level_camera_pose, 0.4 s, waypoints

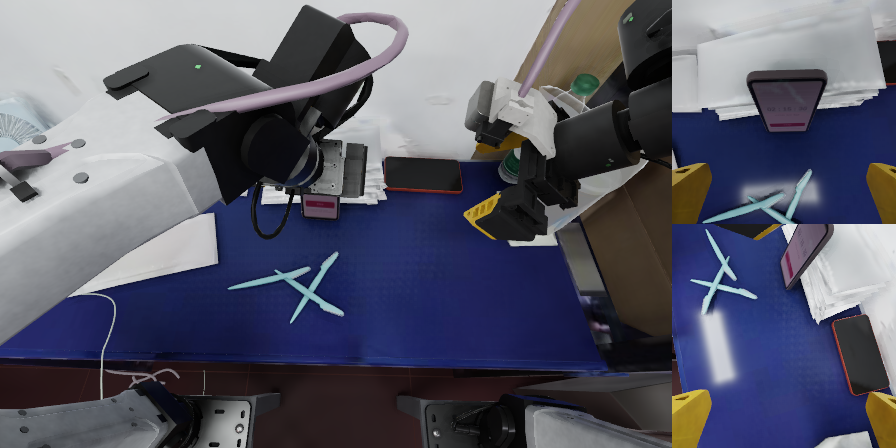R 170 305 214, -53 82 22, 30 -6 95, 93. L -38 346 260, 6 85 53, 99 -1 -10, 93. Camera 544, -1 89 45, 100 1 0
R542576304447582522530494595093 L490586315506585553599499490093

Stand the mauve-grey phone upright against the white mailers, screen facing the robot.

R542576304447582522530493595094 L490585315506584554599499490094
